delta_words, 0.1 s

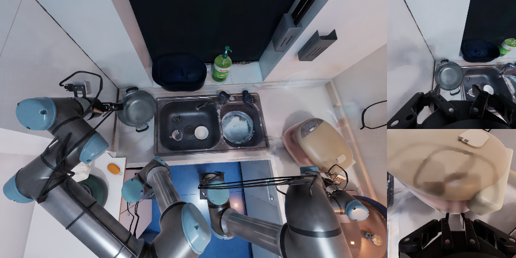R 748 924 -26, 21 86 46, 90 1 -43, 34. L -358 574 268, 0 88 48, 100 0 -1, 88. Camera 990, 0 96 27, 100 0 0

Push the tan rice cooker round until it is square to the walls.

R right 31 up 10 away 20 tipnear 1 ccw 6 open 1
